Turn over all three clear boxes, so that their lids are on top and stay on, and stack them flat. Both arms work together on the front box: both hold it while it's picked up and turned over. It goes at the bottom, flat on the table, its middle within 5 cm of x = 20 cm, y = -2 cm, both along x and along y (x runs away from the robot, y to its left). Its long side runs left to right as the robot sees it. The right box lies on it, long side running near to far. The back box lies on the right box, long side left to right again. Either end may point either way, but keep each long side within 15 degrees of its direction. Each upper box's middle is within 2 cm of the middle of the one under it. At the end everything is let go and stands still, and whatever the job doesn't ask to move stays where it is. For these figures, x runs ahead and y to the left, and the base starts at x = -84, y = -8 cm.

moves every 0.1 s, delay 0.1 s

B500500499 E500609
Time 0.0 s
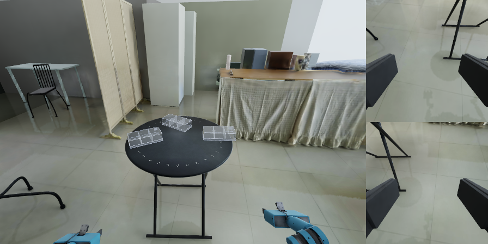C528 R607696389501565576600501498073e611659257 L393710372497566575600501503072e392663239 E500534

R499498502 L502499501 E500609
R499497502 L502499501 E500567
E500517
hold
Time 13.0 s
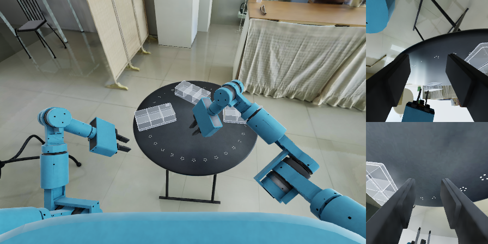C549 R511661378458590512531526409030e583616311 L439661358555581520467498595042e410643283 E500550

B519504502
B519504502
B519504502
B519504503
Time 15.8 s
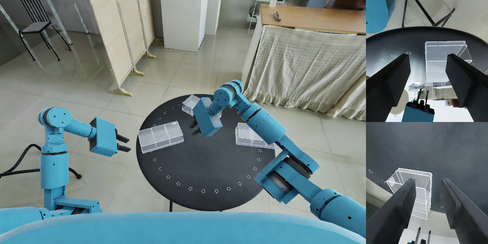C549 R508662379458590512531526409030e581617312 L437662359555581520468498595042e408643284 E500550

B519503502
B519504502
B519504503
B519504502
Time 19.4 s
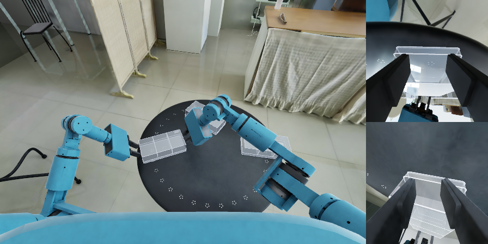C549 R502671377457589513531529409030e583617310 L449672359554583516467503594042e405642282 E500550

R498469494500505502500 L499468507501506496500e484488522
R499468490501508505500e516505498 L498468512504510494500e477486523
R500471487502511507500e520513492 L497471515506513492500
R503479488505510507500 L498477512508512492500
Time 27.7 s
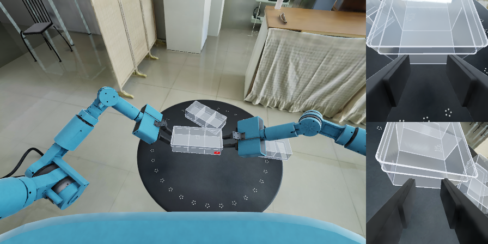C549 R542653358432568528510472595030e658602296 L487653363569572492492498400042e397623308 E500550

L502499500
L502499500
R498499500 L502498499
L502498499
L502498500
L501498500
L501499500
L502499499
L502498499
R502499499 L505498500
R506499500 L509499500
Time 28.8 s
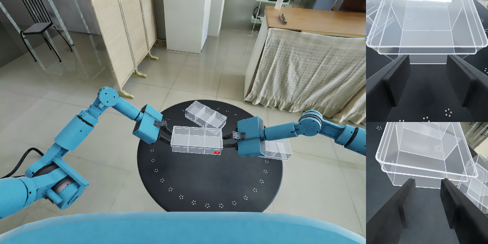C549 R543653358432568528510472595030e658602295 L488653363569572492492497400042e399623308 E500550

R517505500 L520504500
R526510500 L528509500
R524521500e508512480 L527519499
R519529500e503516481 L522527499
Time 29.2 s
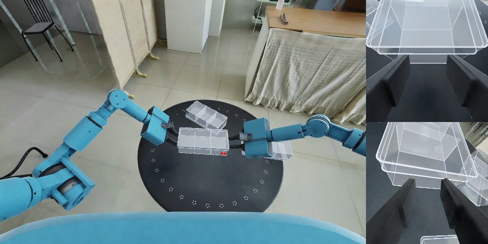C549 R552657359431567528510471595030e661604290 L497658364569572493492498400042e404623308 E500550

R512530499 L514528498
R506528499 L508525499e501501499
R502521499 L504520499e497499501
R499516498 L501516499
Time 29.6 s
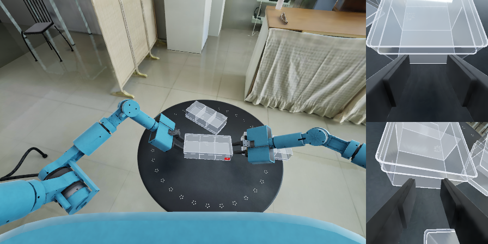C549 R556669359432567528510471595030e661609285 L500669363569572492492497400042e406624307 E500550

R499511499 L501511499
R499509499 L500508499
R499506499 L501505500
R499505499 L501504500
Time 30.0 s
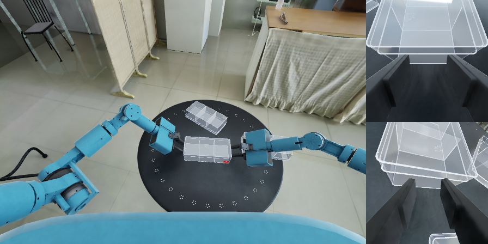C549 R555673358431567528510471595030e660611284 L500673363569572492492497400042e406625307 E500550

R499502500 Le497496503
Le496496504
hold
hold
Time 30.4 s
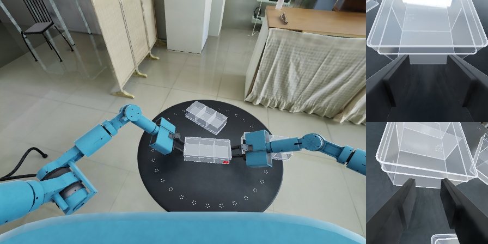C549 R556673358431567528510471595030e660611284 L500674363570571492491498400042e405624307 E500550

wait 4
R507499499 L493499500
R515499498 L485499501
R510499496 L492493501
R504498494 L500488500
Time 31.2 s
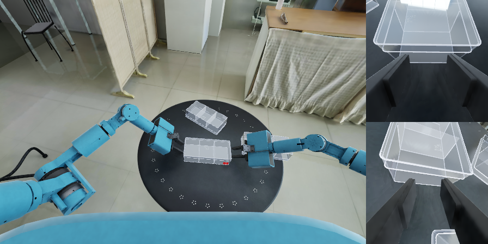C549 R558673357431567527509471595030e662611282 L498673363570571492491497400042e403624307 E500550

R502494488 L506473500
R504491484 L509459499
R508490485492506498512 L508458500500499502492
R510489487484512497512 L505463500499499503492
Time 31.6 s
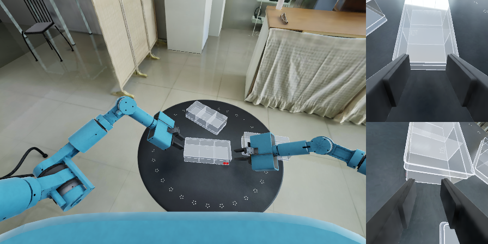C549 R560670351432569526514477596037e665608281 L501659362569572492493496400037e403621310 E500550

R509489493483515496505 L503473500498499504500
R508492497482517495500 L502482501498498504500
R508492499481520495500 L501487501499497504500
R508493500481522495500 L500490501499497505500e498487510
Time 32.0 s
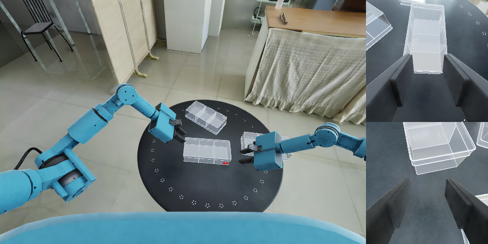C549 R564667348444580521540504592042e666600287 L501650363565576492496493400034e405615315 E500550

R507493501482523496500 L500492500499498505500e497486510
R507492503482524496500 L499492501500498504500
R508493504482526496500e488502513 L498494501500498504500
R508493505483528497500e487506511 L498496500500498504500
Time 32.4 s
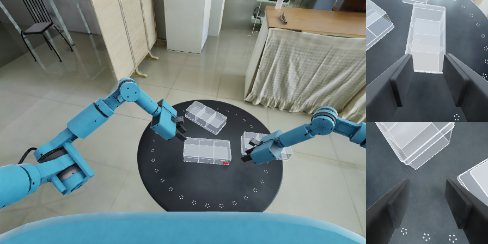C549 R568664348457589515571523566042e662597295 L501647363560580493500491400034e405612317 E500550

R507493505483530499500 L499498501501498504500
R509493507483531499500 L499499501502498503500
R510494508483532501500 L499500501503498503500
R509494509483533502500e490508504 L500502500503499503500e496498501
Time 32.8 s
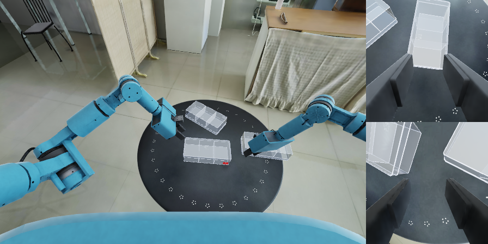C549 R572662351464593509592534517042e658598299 L500647364556583498504494400034e405610318 E500550

R510495510482533502500e489511504 L500504500504499502500e496500500
R507495510482533504500 L500505501505498502500
R508495512482533505500 L501506501505499501500
R509496513481533505500 L502506501506499501500
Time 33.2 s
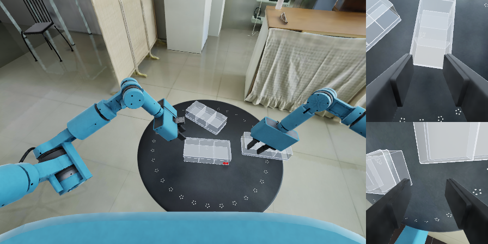C549 R576660355462593502585535460042e655600300 L501648364554584504506501400034e405612317 E500550

R509496514480532505500 L502507501507499501500
R509496515480532506500e491507504 L503508500507499500500e504517487
R508496516480531506500e489508504 L505508500507499499500e507520484
R506497515479530507500 L507508499507499499500
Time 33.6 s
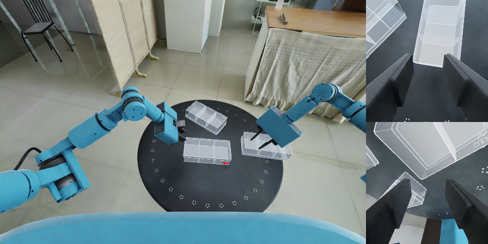C549 R580659362454589494551521417042e652600303 L502652365553584515508512401034e405617313 E500550

R507497519479528506500 L509510499507499500500
R509497522479526505500 L510511499507499500500
R507497523484519504500 L513511499505499499500e514516484
R507498524489513503500 L514511499503499499500e518515484
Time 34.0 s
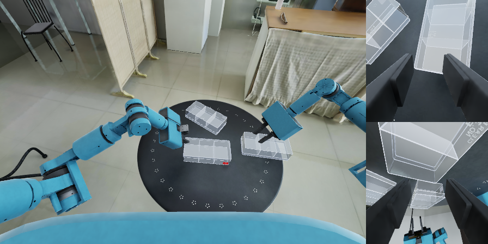C549 R583658370444582488516496401042e646599308 L506656365553581524509523403034e408623309 E500550

R504498518494506502500 L512507498
R502498511 L508504499
R500499505 L504501500
hold
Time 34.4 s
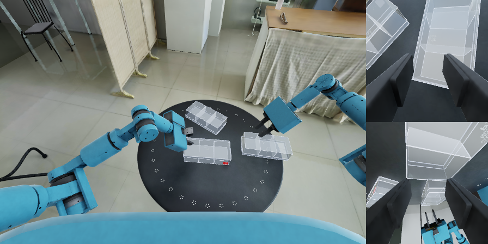C549 R585657376442580487510491401042e641597312 L509658365553581525510523403034e412626306 E500550

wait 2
B503498495
B506496489
B508493484
B510491482
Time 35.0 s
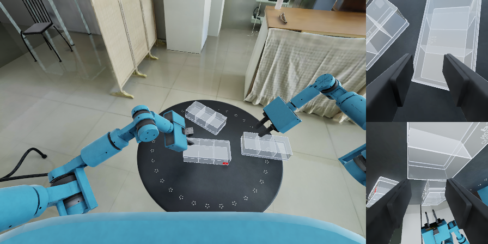C549 R586657376442580487510491401042e642597312 L511658365554581525510523403034e413626307 E500550

B510490480
B508492485
B505495490
B503497495
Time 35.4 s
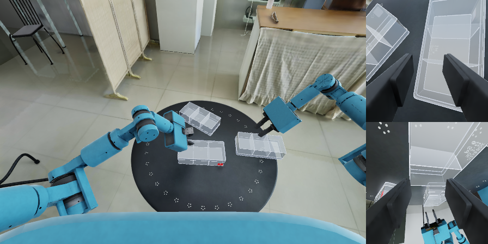C549 R584656375442580487509491401042e639596311 L509657365554581524509523403034e410625306 E500550

hold
hold
hold
hold
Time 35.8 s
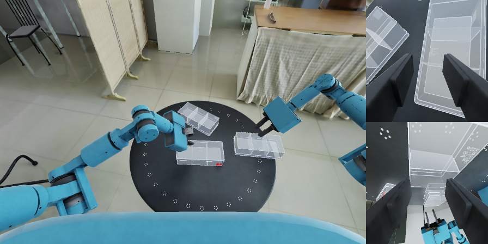C549 R583656375442580487510491401042e640596311 L508657365554581525510523403034e410624306 E500550

R499499497 L498495501500500500494
R499498493 L497490502500500500494
R497496483 L493479504
R496494474 L488469505
R495493464501498504500 L480463505497494498500
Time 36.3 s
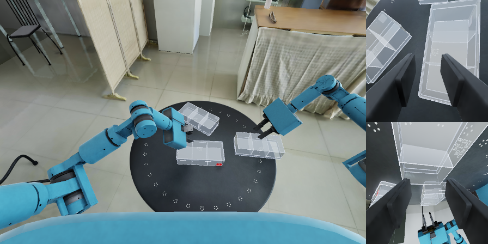C549 R581654368442580486511491401042e644599306 L506649365554581524509523403029e409623308 E500550

R494492456503495509500 L472461504494487495500
R496494460505490517500 L472472500490478491500e492509492
R497496468506486522500 L474484497486471488500
R498498473505486522500 L472498492484471488500
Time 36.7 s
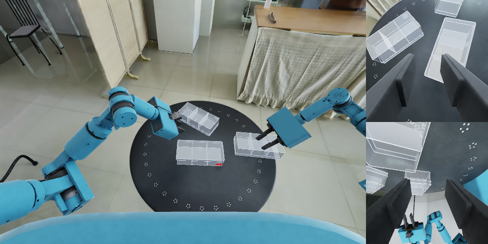C549 R579651352427566482526503403042e652606295 L494637366555578530541506409029e406624306 E500550

R498498474504486522500 L470506489484471489500
R502503493499497506500 L483522487496492499500
R505508511495509489500 L497535487508515508500e473507493
R507506523494512481500 L509533493513524513500e477495506
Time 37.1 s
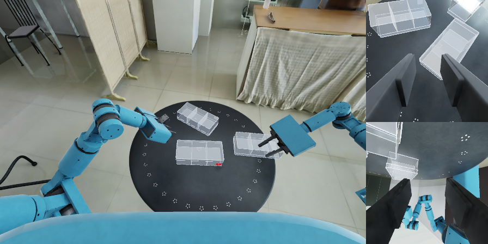C549 R579652349422558479530505405042e651609293 L487644361554578532552499415029e404631299 E500550

R508506529493514478500 L519526498516528515500
R508504538495513480500 L533519503515526512500
R509505543496510483500 L539518506512522510500
R506504540497506489500 L538512507507513506500e536494503
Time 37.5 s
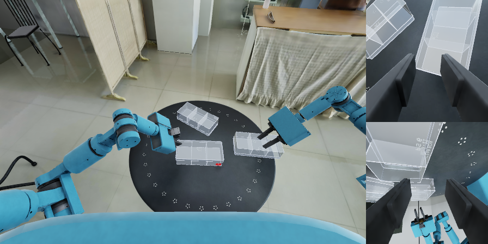C549 R584656364439578486511490401042e648601302 L499655362550582529514525404029e403628303 E500550

R504502534499503495500 L534507507504506503500e539499497
R502501522 L525504503
R500500512 L514502502
R500500506 L507500501
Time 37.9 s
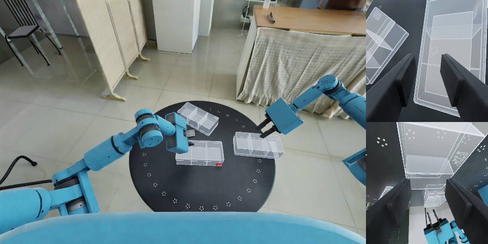C549 R588658371442581487507489401042e644598307 L512659361549582528508528404029e416628301 E500550

hold
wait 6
B500495494
B500491488
B500487483
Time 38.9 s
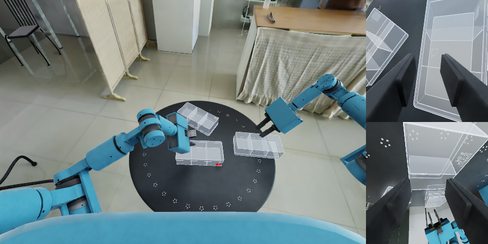C549 R589658371442581487507489401042e644597307 L513659361549582528508528404029e418627302 E500550

B500485482
B501484479
B501484479
B501484479
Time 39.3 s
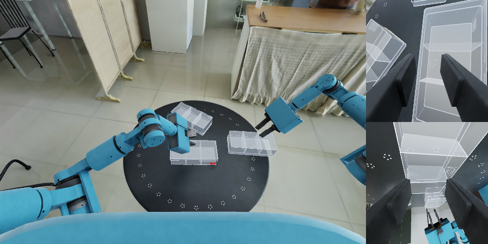C549 R585660373442581487506489401042e639599309 L510661362550582528508528404029e414629303 E500550

B501484479
B501485479
B501485479
B501485479
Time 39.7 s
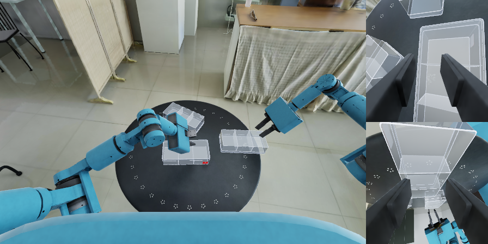C549 R586661372442581487506489401042e640600308 L511662362550582528507528404029e415630303 E500550

B501484479
B501484479
B501484479
B501488485
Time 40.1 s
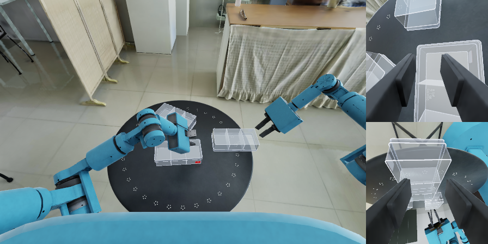C549 R589659372442581487506489401042e642598308 L514660362550582528507528404029e417628304 E500550

B501492490
B501496495
hold
hold
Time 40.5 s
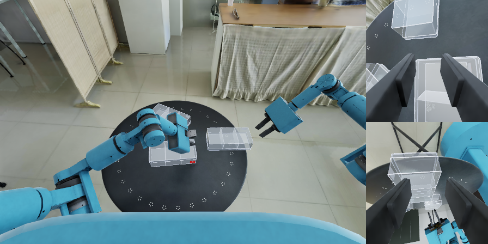C549 R591657374442581487506489401042e645596310 L515658363550582528508528404029e419626304 E500550

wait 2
B500496494
B500493489
B500491485
B500490484
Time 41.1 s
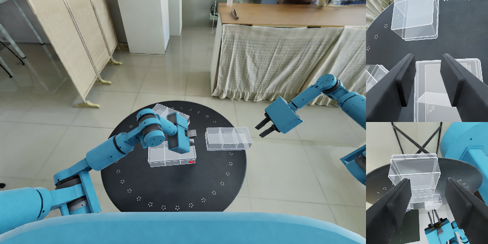C549 R592657373442581487506489401042e646596309 L516658363550582528507528404029e420626304 E500550

B500489482
B500489481
B499489481
B499492486
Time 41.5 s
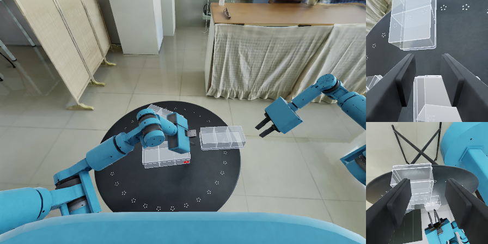C549 R589657371442581487506489401042e642596307 L513658361550582528507528404029e416626302 E500550

B499494491
hold
hold
hold
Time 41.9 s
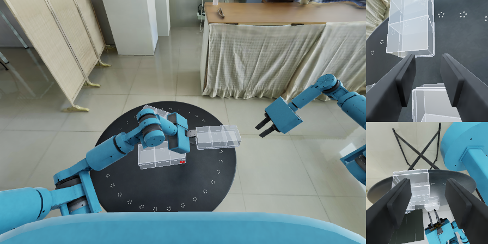C549 R588660373442581486507489401042e643599310 L513661362549582529509528404029e417629302 E500550

hold
hold
R496501504 L498501505500500500494
R492503509 L496502511500500500494
R483509516504499499500 L494508521501498502500
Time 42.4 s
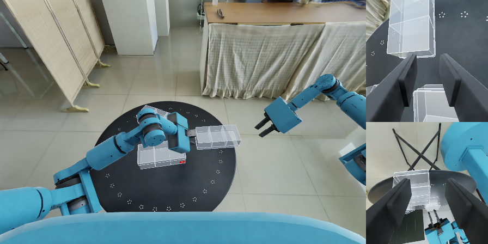C549 R587660375442581486507488401042e640599311 L513661364549582529508529405024e418628303 E500550

R475514522508498498500 L493514529503497504500
R474522517509498498500 L500522526503498504500
R475528510509499498500 L506528520503498504500
R482525502505499498500 L508523512502499503500e516501495
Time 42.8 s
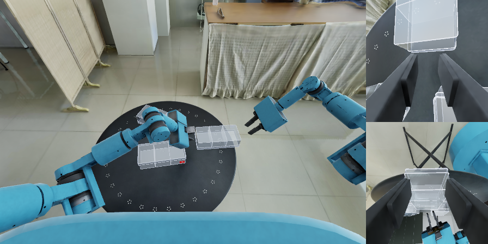C549 R577669383445583496509502400042e634601313 L511670375543583534510533406023e420626304 E500550

R488519498 L509517505
R490510499 L510509502
R490504498 L509504501
R492501499 L507501501
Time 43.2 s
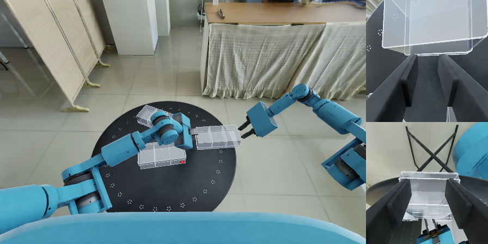C549 R572674382446584497510503401042e632604313 L515675376542584535510534406023e425626303 E500550

R495500499 L505500500
R498500499 L503499500
hold
hold
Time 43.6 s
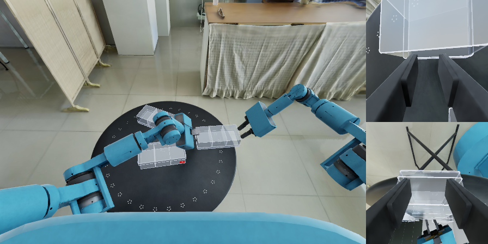C549 R572674383446584498509503400042e632604313 L516676377542584535509534407023e426625303 E500550

hold
hold
R498500500
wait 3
R498495499 L503495500
R498491499 L503491500
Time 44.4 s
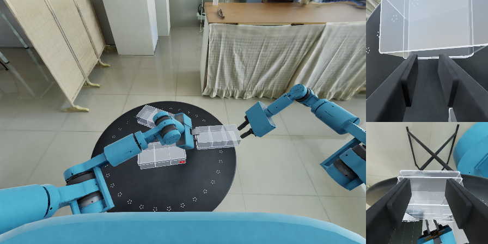C549 R571674383446584497509502400042e632604313 L516676377541584535509534406023e426625303 E500550

R498482499500499502500 L502481500500499498500
R498473500500499503500 L502473499
R498472499501498508500 L502471498502501494500
R497472498503498512500 L501471496505502491500
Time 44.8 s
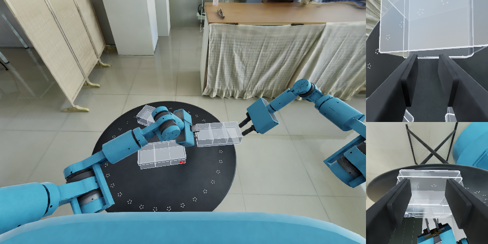C549 R571665383442581497510503401042e635603312 L516666377544582536510535407023e425626303 E500550

R496479496507498513500 L498478494509501493500
R495485495510497512500 L498484493512501494500
R496490494510497510500 L498488493512502495500
R496491495510498509500 L497492494511502496500
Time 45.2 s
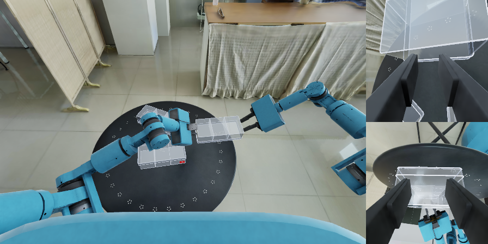C549 R570657381428570505511518402042e641607306 L515659375552571547511549414023e418631299 E500550

R497496496505499505500 L499496496506501498500
R498500498 L500499497e502504494
L501498499e504502497
L502499500
